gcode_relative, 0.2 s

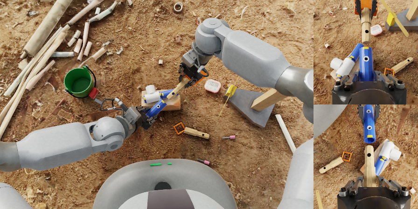R 499 -87 242, -19 20 -96, 75 66 -1, 29. L 395 33 210, 41 -45 -79, -74 -67 0, 32. Camera 148 25 1255, 26 0 -97, -2 -100 0

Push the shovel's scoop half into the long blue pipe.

T1 G91 G1 X-1.6 Y2.9 Z-0.7 A0.1 B0.2 C0.6 S0.0
T2 G91 G1 X0.0 Y0.0 Z0.0 A0.0 B0.0 C0.0 S0.0
